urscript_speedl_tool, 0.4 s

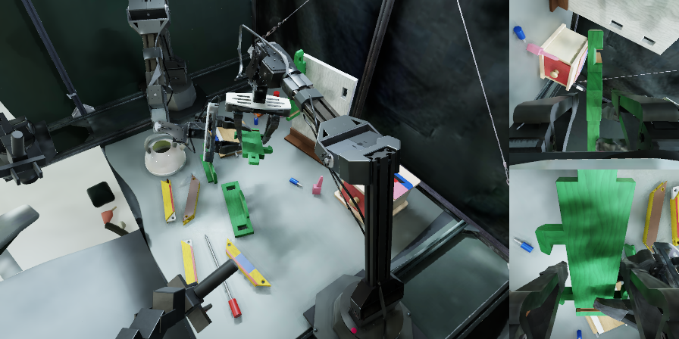R -10 587 602, -15 98 -14, -99 -15 -2, 51. L -25 613 636, 99 15 2, 13 -90 42, 34. Camera 794, -1 76 65, 100 1 0

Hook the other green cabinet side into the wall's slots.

speedl(in_tool([0.000, 0.000, 0.000, 0.00, 0.00, 0.00]), a=5) # right
rq_move(214) # right
speedl(in_tool([0.001, -0.001, 0.001, 0.01, 0.01, 0.02]), a=5) # left
rq_move(255) # left
